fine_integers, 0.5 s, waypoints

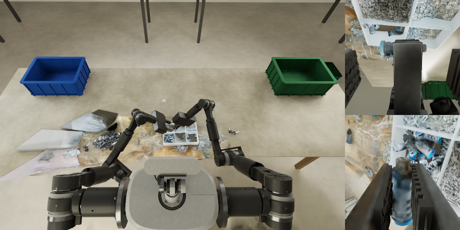R 542 -26 135, -11 57 -82, 15 -80 -58, 11. L 533 9 163, 12 -69 -71, 99 17 0, 57. Camera -146 1 1275, 57 -1 -82, 0 -100 1
54217,-2592,13453,-25149,-2376,728,1123,53321,891,16262,15887,18922,-6544,5653

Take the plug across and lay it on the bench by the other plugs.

54217,-2592,13453,-25149,-2376,728,7,53723,-1636,13595,15787,18908,-6563,5529
